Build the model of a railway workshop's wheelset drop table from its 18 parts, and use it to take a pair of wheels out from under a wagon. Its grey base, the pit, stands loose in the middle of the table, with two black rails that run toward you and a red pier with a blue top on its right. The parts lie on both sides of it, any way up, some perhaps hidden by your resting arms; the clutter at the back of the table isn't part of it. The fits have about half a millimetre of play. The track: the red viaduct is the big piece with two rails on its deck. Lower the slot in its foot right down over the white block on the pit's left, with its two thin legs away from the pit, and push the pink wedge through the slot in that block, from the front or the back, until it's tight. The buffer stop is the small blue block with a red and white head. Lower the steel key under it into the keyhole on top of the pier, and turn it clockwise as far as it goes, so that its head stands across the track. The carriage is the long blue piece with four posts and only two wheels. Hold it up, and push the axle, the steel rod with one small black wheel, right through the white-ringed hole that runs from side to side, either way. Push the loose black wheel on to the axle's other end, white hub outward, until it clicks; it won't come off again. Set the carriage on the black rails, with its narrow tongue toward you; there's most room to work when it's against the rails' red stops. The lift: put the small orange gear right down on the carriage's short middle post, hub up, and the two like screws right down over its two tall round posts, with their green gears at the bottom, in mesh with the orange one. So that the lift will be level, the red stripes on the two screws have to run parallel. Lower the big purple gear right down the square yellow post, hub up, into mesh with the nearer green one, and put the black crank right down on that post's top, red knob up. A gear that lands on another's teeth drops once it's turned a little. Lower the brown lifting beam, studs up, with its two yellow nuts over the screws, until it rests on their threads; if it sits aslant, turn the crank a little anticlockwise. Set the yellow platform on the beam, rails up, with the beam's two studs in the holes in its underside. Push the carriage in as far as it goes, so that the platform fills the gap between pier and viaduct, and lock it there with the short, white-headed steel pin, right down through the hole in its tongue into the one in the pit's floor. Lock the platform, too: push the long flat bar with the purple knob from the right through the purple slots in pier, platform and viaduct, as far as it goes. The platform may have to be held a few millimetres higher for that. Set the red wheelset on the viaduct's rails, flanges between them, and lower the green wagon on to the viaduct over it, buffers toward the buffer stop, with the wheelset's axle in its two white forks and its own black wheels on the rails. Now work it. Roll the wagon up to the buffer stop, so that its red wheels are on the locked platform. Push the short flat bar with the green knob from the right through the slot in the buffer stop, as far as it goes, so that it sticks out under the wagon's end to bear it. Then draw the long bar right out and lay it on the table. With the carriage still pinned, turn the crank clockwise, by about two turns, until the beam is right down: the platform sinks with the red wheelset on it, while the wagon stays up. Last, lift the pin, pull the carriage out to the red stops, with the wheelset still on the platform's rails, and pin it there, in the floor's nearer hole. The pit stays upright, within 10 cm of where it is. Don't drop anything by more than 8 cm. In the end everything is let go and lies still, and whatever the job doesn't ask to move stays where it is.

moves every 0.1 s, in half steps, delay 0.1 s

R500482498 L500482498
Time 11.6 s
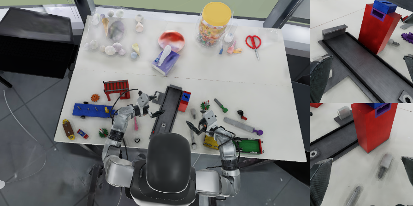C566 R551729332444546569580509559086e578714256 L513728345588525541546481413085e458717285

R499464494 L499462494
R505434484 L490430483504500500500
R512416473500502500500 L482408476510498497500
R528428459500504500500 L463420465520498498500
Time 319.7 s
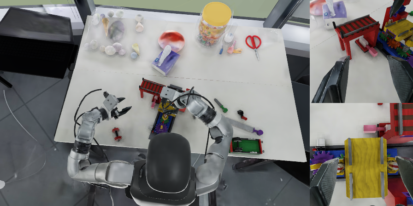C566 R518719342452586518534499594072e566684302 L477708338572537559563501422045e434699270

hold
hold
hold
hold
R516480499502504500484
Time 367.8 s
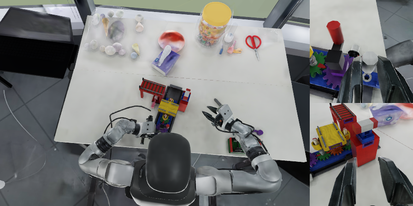C566 R559708333436537567572500569027e592669260 L512728306587548495493502400015e440707278

L494508499
L494508499
L494506501
L496502502
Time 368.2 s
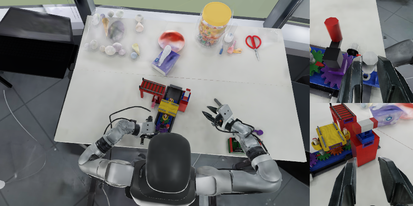C566 R559708333436537567572500569027e592669260 L512729305587549495494501400015e440707278

hold
hold
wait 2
L498506500
L500512500500500502490
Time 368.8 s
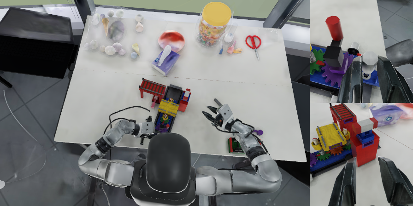C566 R559708333436537567572500569027e592669260 L511729306587549495494501400015e440707277

L500514500
L502514498
L502512498
L502510496
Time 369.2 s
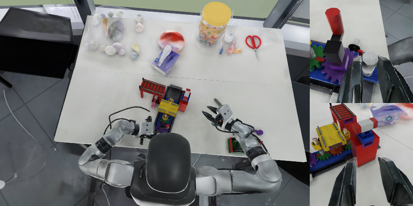C566 R559708333436537567572500569027e592669260 L511731306587550496495501400015e440707277

L502512496
L500514496
L500514498
L500514498
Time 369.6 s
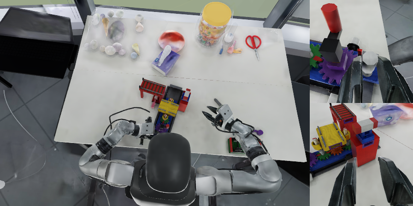C566 R559708333436537567572500569027e592669260 L511733306587549496494502400015e441708276

L502510498
L502506498
L502502498
L502502498
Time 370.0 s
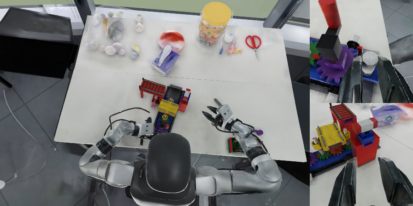C566 R559708333436537567572500569027e592669260 L511734306587550496494501400015e441708276

L502502498
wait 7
L502498500
L502498504
L505498508
L505498514
L503498514
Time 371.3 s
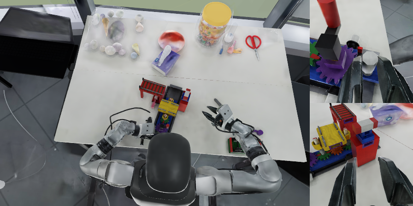C566 R559708333436537567572500569027e592669260 L511734306587549495494501400015e441708277

L503498514
L505498516
L505498516
L504498518
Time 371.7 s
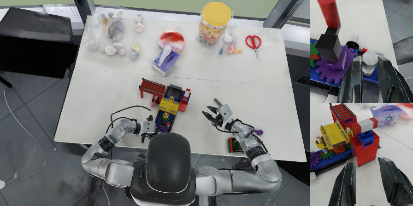C566 R559708333436537567572500569027e592669260 L512734308587549495494501400015e443709279

L504500518
L504500518
L504500518
L504498518
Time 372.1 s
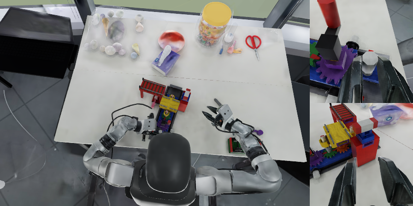C566 R559708333436537567572500569027e592669260 L513734311587549495494500400016e444709281

L503498516
L504498518
L504498518
L504498518
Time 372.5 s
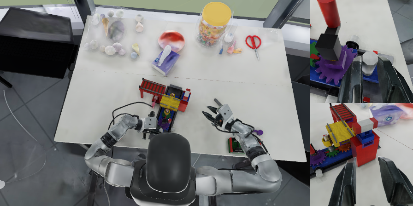C566 R559708333436537567572500569027e592669260 L514734313587549494494500400016e445709283

L504498518
L504496520
L504496520
L504496520
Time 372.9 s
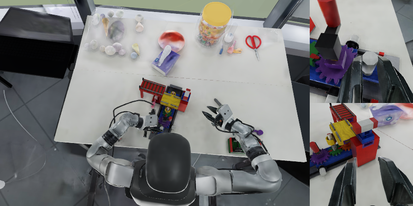C566 R559708333436537567572500569027e592669260 L515735315587549495494500400016e447710285

L506496520
L504496518
L504496518
L506496518
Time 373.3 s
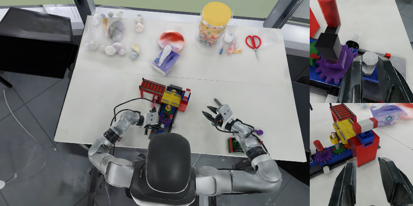C566 R559708333436537567572500569027e592669260 L516735317587550495494500400016e448710286

L506494520
L506494520
L504494520
L504496518
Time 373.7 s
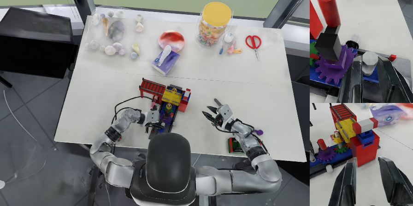C566 R559708333436537567572500569027e592669260 L516735320587550495494500400016e449710288

L503494516
L503494516
L503494514
L503496512
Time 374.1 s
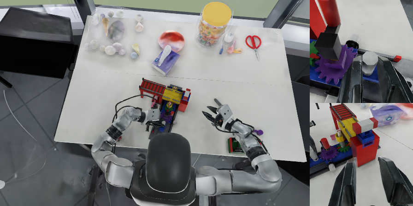C566 R559708333436537567572500569027e592669260 L517735321587550495494500400016e450709290

L501498510
L501500508
L501498506
L501496506
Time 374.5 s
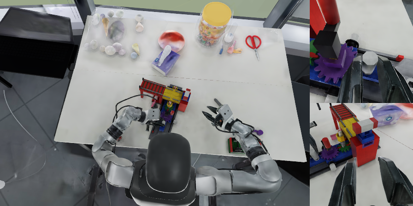C566 R559708333436537567572500569027e592669260 L517736322587550495494500400016e451710290

L501496506
L501496506
L501496506
L501496506
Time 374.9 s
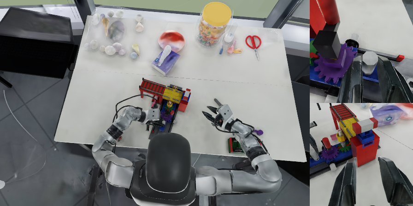C566 R559708333436537567572500569027e592669260 L517736322587550495494500400016e451710290

L500496504
L500496504
L500496502
L500496502
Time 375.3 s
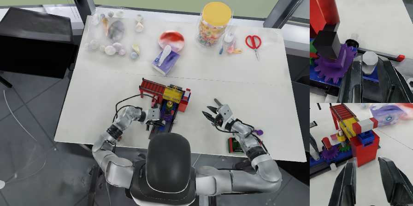C566 R559708333436537567572500569027e592669260 L517736322587550495494500400016e451710290

hold
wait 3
L500502502
L498504502
L498506502
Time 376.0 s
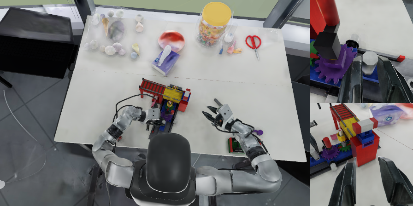C566 R559708333436537567572500569027e592669260 L517735322587550495494501400016e451710290

L498508502
L500510500
L500512500
L498514498
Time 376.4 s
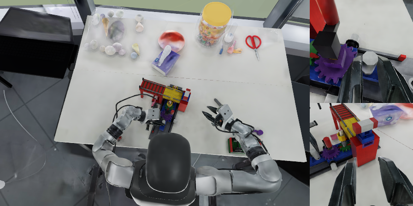C566 R559708333436537567572500569027e592669260 L517736323587549495493501400016e451710290

L498516498
L498514498
L498512498
L498510498
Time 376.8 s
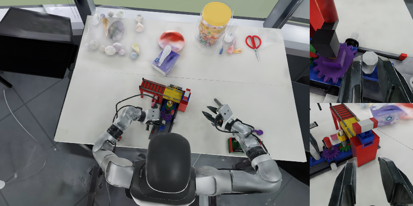C566 R559708333436537567572500569027e592669260 L517736323587549495493502400016e451710290

L498508498
L498508498
L498506498
L498504498
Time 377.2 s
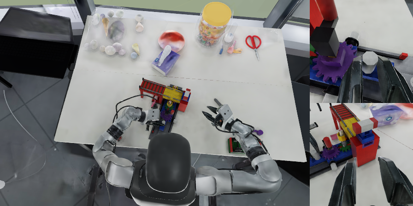C566 R559708333436537567572500569027e592669260 L517737323587549495494501400016e451710290

hold
hold
L500502498500500502514
L498502498500500502510
